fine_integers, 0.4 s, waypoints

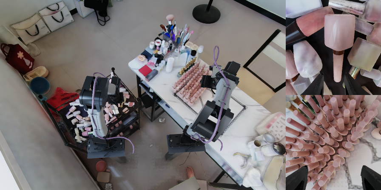R 288 -368 275, 53 4 -84, -16 -98 -15, 64. L 308 181 49, 17 2 -99, 12 -99 0, 24. Camera -176 21 1067, 46 -2 -89, -6 -100 -1
28819,-36824,27494,-29124,2945,-8382,6389,30775,18115,4915,-31147,-1874,-2610,2424

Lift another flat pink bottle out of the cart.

28860,-36834,27519,-29109,2930,-8434,6404,32917,17981,4812,-31127,-1456,-4000,2500
